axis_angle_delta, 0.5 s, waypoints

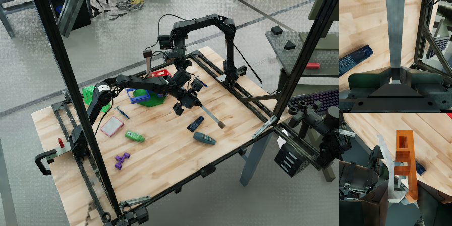R 58 -137 192, -70 40 -60, 21 -68 -70, 26. L -110 -128 129, -30 -71 -64, -2 -67 74, 14. Camera -791 462 1036, 57 -36 -74, -53 -85 0

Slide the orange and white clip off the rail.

right position: 10.4 -2.5 3.3; rotation: 0.68 -0.71 0.18 32.7; gripper: 0.0
left position: -4.7 10.3 0.0; rotation: 0.59 0.35 0.73 34.2; gripper: 0.0
